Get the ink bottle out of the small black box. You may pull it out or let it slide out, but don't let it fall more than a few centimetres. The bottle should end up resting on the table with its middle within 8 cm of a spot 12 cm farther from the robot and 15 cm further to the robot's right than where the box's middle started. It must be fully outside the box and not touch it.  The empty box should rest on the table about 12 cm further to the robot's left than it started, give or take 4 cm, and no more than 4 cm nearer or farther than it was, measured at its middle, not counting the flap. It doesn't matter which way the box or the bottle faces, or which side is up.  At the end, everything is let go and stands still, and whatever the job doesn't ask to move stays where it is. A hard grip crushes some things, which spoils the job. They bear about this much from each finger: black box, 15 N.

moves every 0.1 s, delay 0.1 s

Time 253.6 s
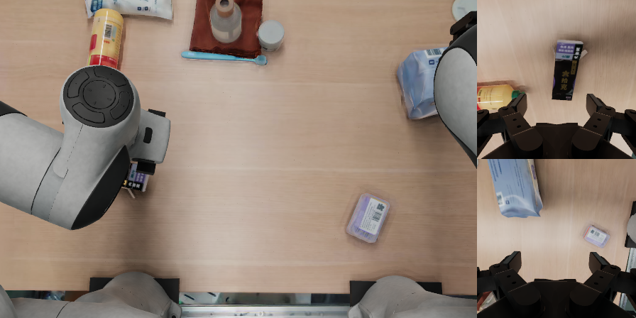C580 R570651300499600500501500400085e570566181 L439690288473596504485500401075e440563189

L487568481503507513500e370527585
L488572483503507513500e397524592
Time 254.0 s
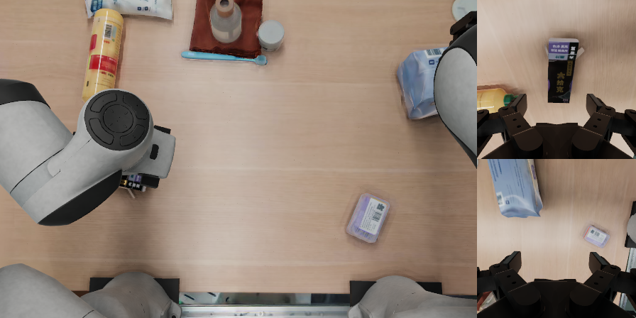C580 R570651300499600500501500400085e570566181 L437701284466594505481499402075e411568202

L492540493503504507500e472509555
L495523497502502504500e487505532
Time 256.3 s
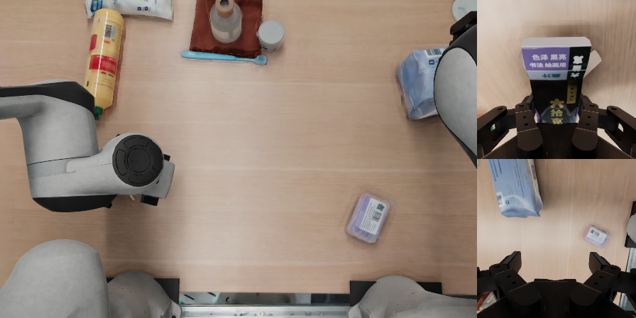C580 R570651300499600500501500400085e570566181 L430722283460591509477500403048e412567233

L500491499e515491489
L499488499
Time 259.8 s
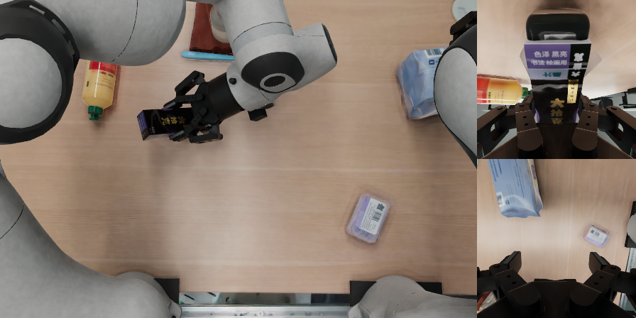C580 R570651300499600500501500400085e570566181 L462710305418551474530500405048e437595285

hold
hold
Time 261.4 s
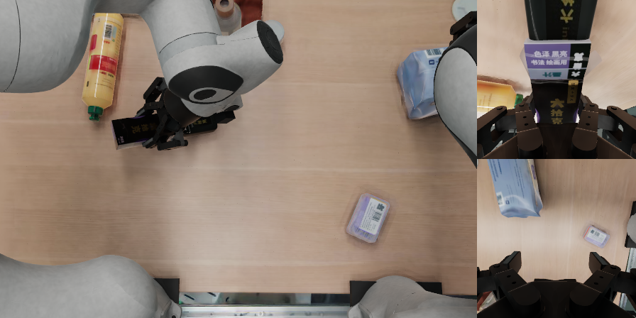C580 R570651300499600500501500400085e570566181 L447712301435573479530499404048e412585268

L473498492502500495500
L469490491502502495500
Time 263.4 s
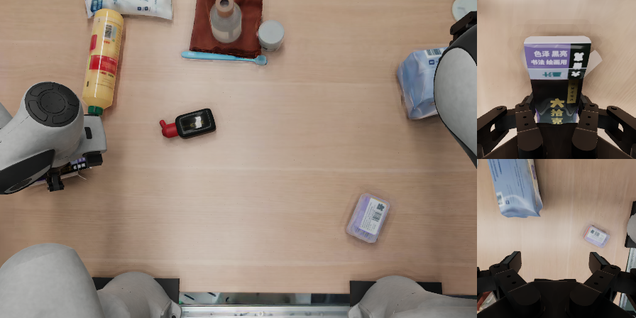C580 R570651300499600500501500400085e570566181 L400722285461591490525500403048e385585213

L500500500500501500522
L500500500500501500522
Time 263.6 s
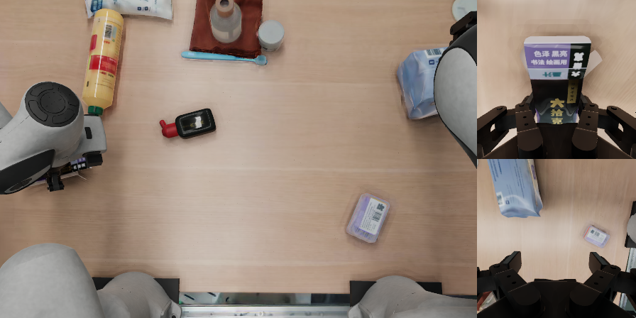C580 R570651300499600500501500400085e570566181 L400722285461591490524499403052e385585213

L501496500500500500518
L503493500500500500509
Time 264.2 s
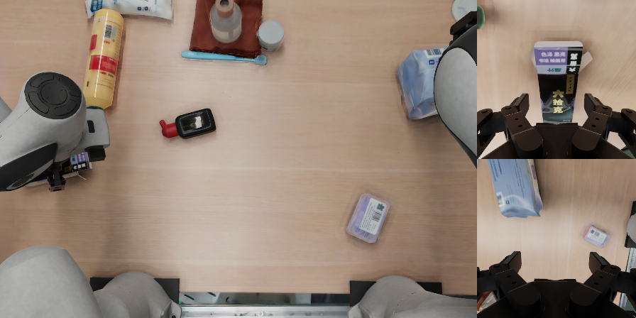C580 R570651300499600500501500400085e570566181 L406711287461591490524500403070e390581207

L512470501
L503491498
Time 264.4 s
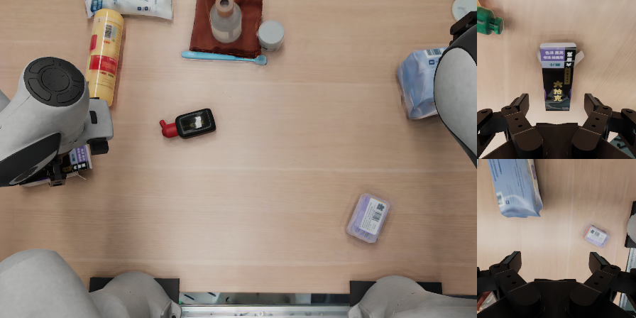C580 R570651300499600500501500400085e570566181 L408704288460591491524500403070e391580204

L500505497
hold
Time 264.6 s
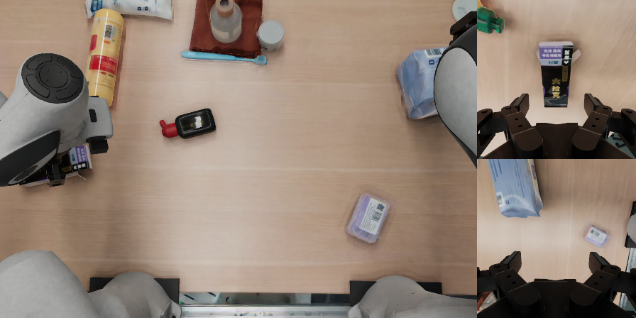C580 R570651300499600500501500400085e570566181 L408703287461591490524500403070e391580202

hold
hold
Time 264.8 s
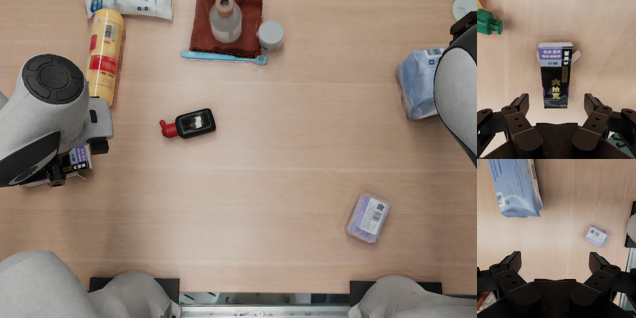C580 R570651300499600500501500400085e570566181 L409703287461591490524500403070e391580202

hold
hold
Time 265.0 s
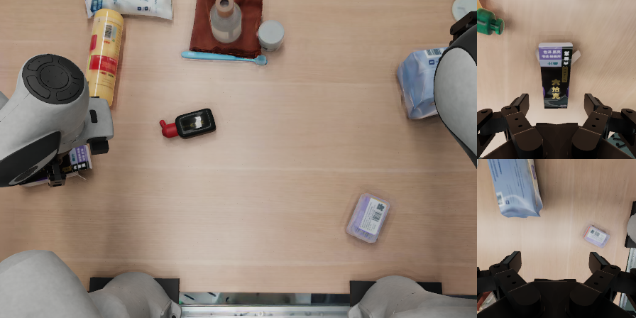C580 R570651300499600500501500400085e570566181 L409703287461591490524500403070e391580202

hold
hold
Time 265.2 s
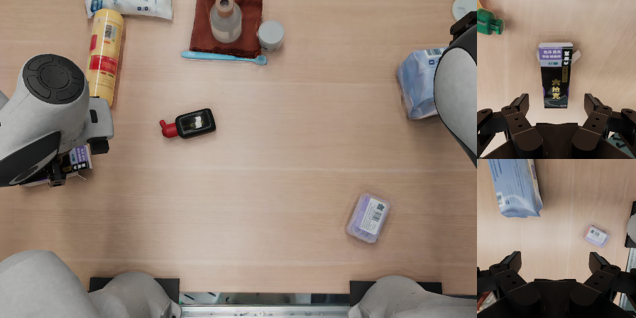C580 R570651300499600500501500400085e570566181 L409703287461591490524500403070e391580203

hold
hold
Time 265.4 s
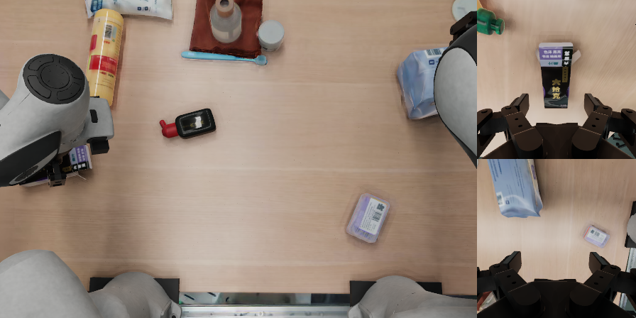C580 R570651300499600500501500400085e570566181 L409703287460591490524500403070e391580203

hold
hold
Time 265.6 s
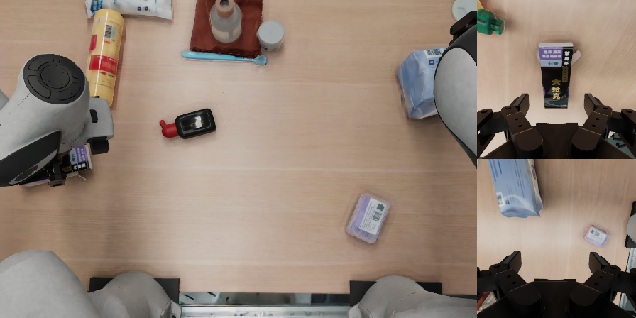C580 R570651300499600500501500400085e570566181 L409703287460591490524500403070e391580203

hold
hold
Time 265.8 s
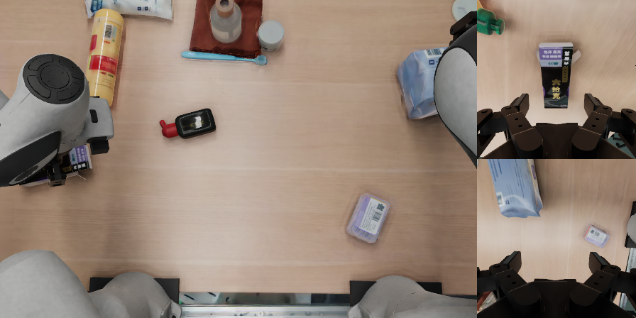C580 R570651300499600500501500400085e570566181 L409703287461591490524500403070e391580203

done
